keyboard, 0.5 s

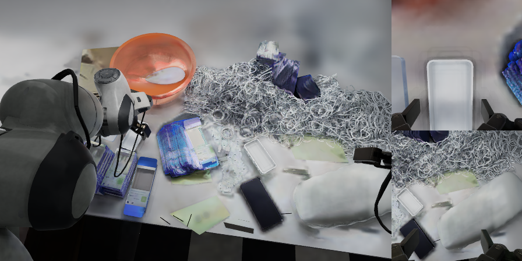R 417 552 199, 9 94 32, 96 0 -29, 88. L -238 879 438, 0 100 -1, 93 -1 -36, 88. Camera 898, 0 89 46, 100 0 0

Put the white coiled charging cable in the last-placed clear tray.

R> x1 L> r11 s1 i1 x1
